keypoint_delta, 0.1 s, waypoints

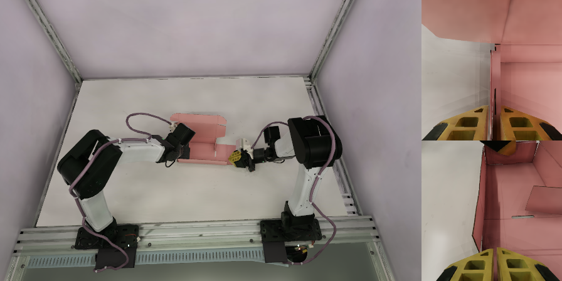R 88 875 457, -93 37 4, 6 4 100, 0. L -119 866 502, 3 83 56, 100 1 -6, 6. Camera 900, 1 85 53, 100 -1 0

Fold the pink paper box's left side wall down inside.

R499497470500497497499496497 L501500500493500501504500500
